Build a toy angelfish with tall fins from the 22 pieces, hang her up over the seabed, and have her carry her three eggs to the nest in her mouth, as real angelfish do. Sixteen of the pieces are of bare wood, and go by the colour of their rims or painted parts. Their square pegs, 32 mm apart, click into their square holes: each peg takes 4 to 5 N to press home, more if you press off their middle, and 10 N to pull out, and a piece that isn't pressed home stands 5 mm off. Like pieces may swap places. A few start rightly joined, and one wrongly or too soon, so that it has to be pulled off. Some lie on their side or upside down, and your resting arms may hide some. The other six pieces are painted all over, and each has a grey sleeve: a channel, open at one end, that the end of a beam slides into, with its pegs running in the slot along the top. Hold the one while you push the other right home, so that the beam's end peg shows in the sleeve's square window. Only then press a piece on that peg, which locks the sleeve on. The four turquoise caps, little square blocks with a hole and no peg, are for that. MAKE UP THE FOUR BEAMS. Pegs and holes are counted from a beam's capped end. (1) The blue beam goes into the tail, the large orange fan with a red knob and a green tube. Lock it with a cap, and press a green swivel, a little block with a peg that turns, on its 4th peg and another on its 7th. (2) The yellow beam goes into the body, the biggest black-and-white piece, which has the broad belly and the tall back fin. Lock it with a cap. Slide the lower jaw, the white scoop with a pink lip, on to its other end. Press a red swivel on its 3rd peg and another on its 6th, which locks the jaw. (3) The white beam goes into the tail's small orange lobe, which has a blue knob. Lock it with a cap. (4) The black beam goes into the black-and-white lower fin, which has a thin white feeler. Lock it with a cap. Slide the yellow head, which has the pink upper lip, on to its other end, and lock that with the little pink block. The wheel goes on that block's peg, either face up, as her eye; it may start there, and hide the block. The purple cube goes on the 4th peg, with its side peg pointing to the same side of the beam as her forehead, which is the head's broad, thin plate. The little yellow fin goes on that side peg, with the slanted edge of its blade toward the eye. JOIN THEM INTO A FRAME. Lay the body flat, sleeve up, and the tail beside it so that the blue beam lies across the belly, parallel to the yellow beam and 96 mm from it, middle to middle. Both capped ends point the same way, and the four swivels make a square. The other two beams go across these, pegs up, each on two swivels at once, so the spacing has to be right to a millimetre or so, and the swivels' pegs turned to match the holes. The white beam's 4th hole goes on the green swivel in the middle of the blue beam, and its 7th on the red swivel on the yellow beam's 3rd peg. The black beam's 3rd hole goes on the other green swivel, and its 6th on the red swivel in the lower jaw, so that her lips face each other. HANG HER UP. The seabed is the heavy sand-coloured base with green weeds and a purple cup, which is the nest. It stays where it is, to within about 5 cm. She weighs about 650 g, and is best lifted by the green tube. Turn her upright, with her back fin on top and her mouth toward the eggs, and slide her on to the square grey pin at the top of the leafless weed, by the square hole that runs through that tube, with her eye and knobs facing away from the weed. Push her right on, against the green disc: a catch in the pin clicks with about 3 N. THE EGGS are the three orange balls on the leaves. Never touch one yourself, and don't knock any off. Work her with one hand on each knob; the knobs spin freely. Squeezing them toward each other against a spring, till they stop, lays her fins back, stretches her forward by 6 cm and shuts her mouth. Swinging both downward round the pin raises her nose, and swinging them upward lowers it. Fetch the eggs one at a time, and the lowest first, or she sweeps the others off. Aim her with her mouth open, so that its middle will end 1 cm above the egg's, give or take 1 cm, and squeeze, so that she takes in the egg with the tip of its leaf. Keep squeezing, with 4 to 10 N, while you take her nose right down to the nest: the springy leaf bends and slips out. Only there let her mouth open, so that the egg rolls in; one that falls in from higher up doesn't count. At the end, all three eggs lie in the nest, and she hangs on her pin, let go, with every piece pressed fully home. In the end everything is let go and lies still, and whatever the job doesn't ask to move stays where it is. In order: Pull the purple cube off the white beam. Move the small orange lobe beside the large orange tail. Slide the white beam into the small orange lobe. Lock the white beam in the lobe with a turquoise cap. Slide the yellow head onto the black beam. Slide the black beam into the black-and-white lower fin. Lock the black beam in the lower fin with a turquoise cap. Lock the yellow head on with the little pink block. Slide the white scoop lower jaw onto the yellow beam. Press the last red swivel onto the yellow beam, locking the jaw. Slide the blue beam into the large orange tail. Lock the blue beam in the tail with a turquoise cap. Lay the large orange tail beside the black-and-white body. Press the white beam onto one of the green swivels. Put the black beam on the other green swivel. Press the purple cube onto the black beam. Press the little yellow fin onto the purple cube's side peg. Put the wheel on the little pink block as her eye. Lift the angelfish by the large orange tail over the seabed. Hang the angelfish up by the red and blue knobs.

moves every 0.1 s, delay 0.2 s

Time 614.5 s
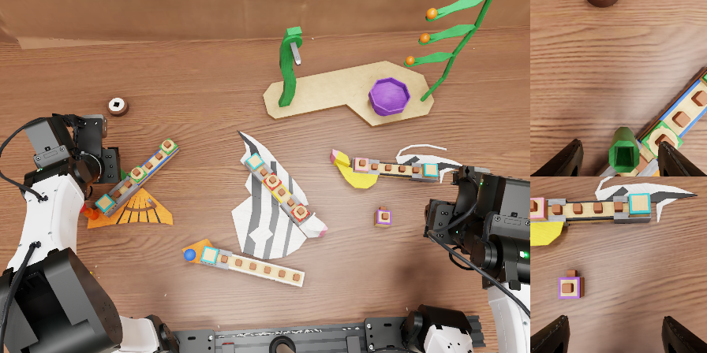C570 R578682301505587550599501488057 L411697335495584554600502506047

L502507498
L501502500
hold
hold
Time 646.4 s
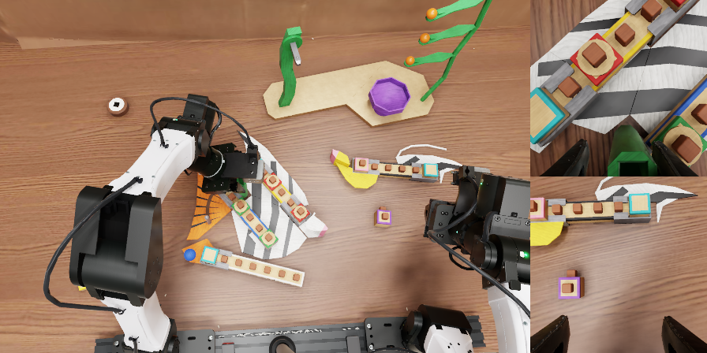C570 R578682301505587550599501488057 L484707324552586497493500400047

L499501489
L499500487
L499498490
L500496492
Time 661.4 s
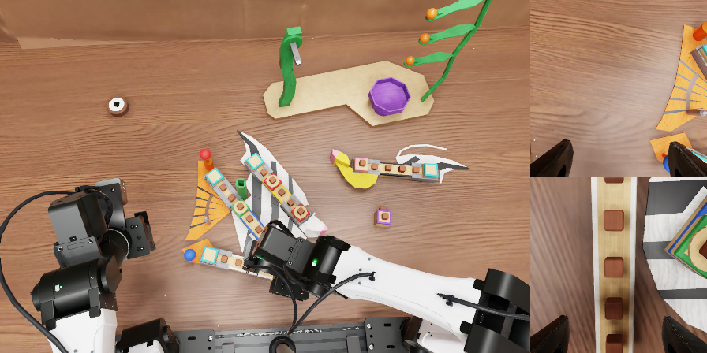C570 R505712277475597506523500597057 L433678296491584553598497521060

R502502499 L493510493496497502500
R502502499 L494510494496497502500
R502502499 L493510494496497503500
R502502499 L493510494496497503500
L494510494496497502500
L494510494496497502500
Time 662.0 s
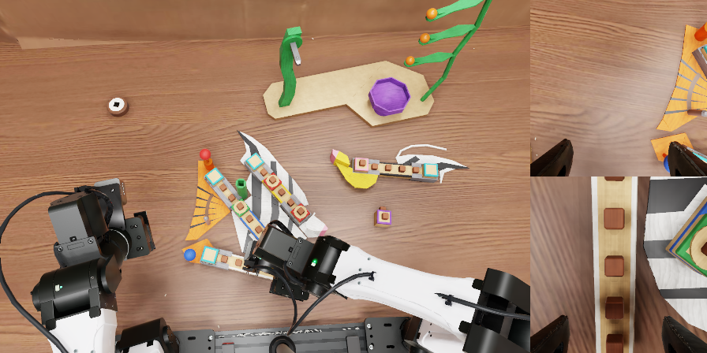C570 R505712276475597505523501597057 L433678296491584553597497522060

L494510494496497502500
L494510494496497502500
R498504500501500502500 L494510494496497502500
R495509501501500504500 L494509494497498502500
R495513501501500504500 L495506496498498502500
R497514500 L496503498
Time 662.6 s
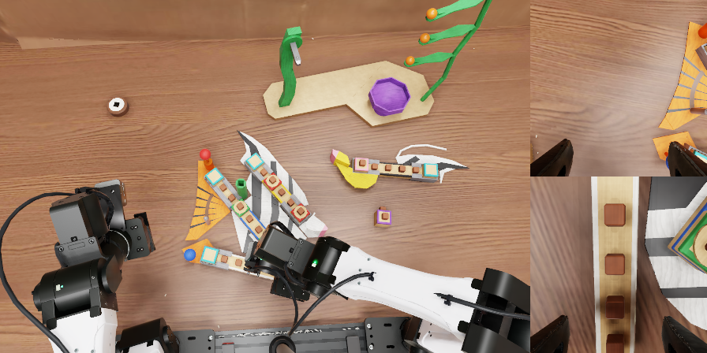C570 R505714276474596506523500597057 L433680295490585551597498523060

R499513499 L497502499
R498507500 L498502499
R498505501 L498502499
R497505501 L498502499
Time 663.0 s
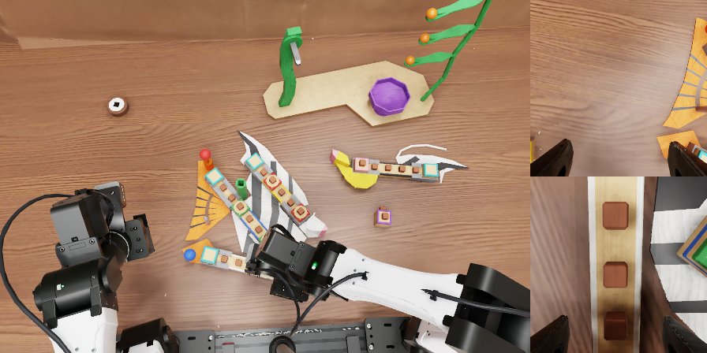C570 R505718276473596505523501597057 L432680294489586551597499524060

R497507501 L499501499
R498506501 L499501499
R497505501
R497504501
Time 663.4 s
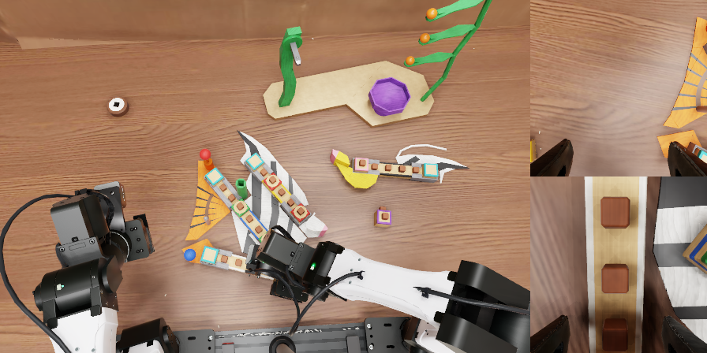C570 R505721276473596505523501597057 L432680294489586550597499524060

R497503501
R498502501
R497500501500501501460
R497500501500501501460
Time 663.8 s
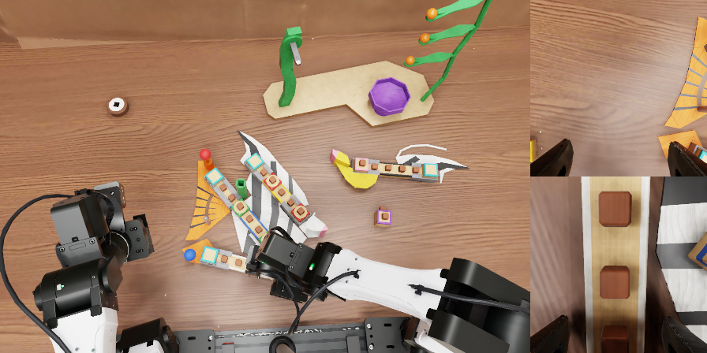C570 R505722276473596505523501597057 L432680294488586550597499524060

R497499501500500501465
R497499501500500501470
R497499501500500501470
R497499501500501501470
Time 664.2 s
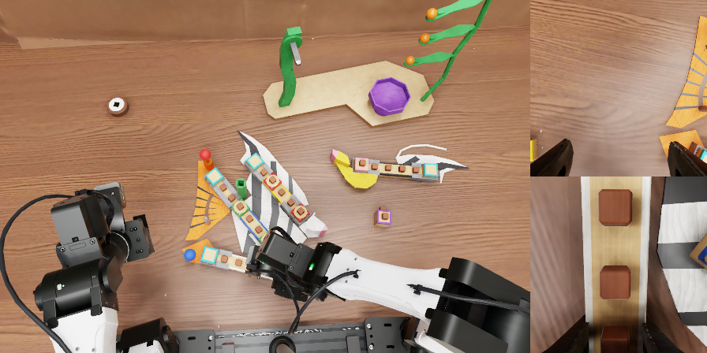C570 R505722276473596505523501597031 L432681294488586550597499524060

R497499501
R497499501
R497499501
R497499501
R497499501
R497499501
R497499501
R497499501
R497499501
R497499501
R498499501
R498499501
R498499501
R498499501
R494484503501499502490 L493499496500496500500
R491470505502498503490 L487497492500492500500
R488456507503497505490 L482496489500489500500
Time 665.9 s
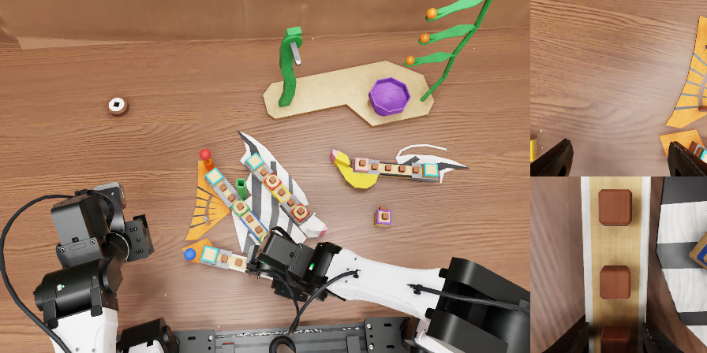C570 R505722276473596505524502597031 L432680294488586550597499525060

R486459508504496507490 L486496493500492500500
R487452510505491507490 L483496492501490500500
R492449509504485505490 L478496490501488500500
R493450509505483505490 L479496489501488500500
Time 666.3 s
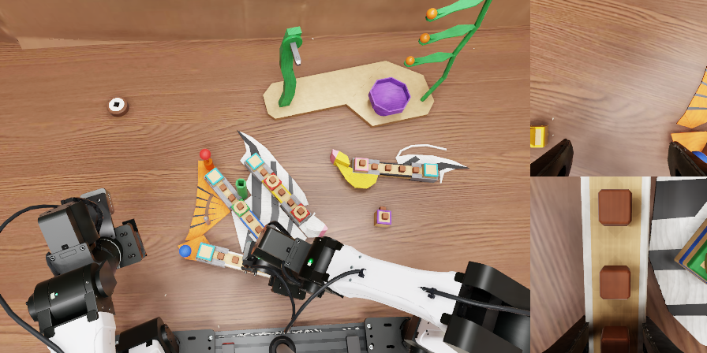C570 R503714277474596503523503597031 L426680290482586548594499535060

R490447515505479507490 L478497488501488500500
R492447518504476505490 L476497486501487500500
R493455516505479505490 L481497489501490500500
R491464522505477505490 L482498489500491500500
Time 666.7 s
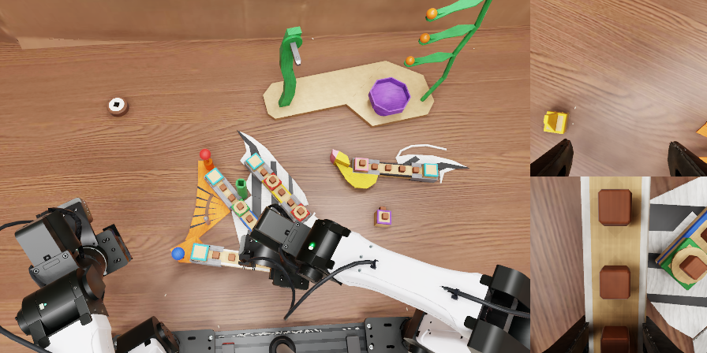C570 R503702281475597499509504600031 L418680285473586544585500552060

R495473527503475501490 L480498488501490500500
R496479526502478501490 L483498491501492500500
R494485529503477502490 L492498497501497499500
R494489531502475502490 L498498502
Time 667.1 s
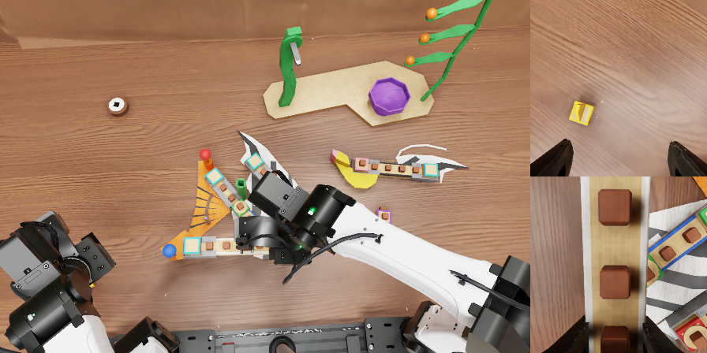C570 R501693291474596495490502599031 L410680280466586539577501564060

R495492529502477502490 L500497503
R495493531502476502490 L500497503
R495492532501475502490 L500497503
R494492530501477502490 L500497503
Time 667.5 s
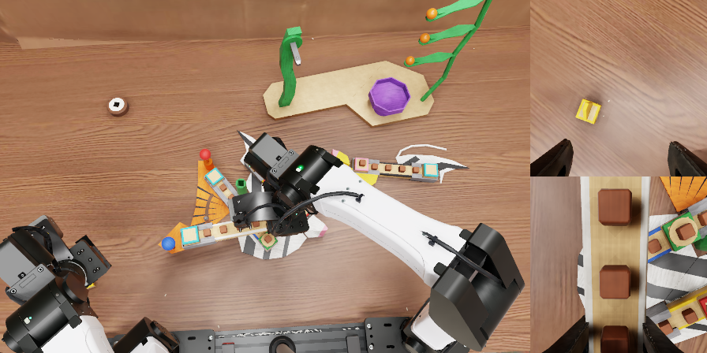C570 R499694303477597490473504596031 L410680279466586539576501565060

R494493531502477503490 L500497503
R493491532502476503490 L500497503
R493491531502478503490 L500497503
R494498527502478503490 L500497503
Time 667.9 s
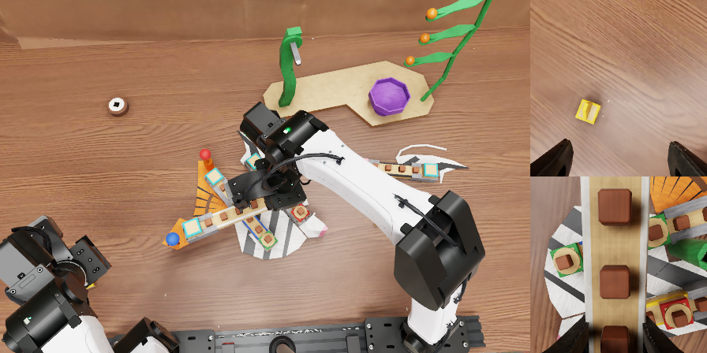C570 R497694313479597486458504591031 L410680279467586539577500564060

R495502521501478503490 L499497502
R497503515501481503490 L499497502
R499505507501485503490 L499497502
R500504500501489502490 L499497502
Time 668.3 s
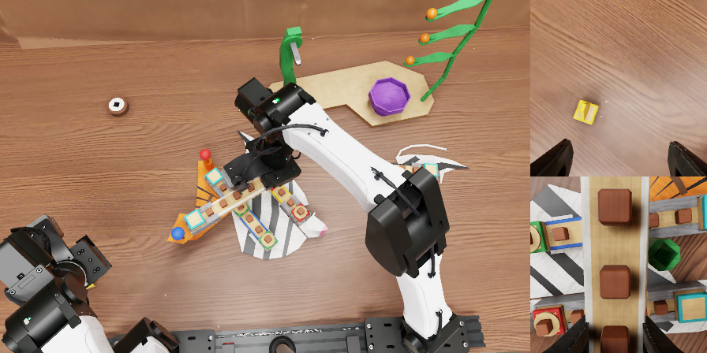C570 R495698323481597483443503582031 L411680280468586540577499564060

R499503498500491502490 L499497502
R500503497500494502490 L499497502
R501505496499495501490 L499497502
R502505494499496501490 L499497502
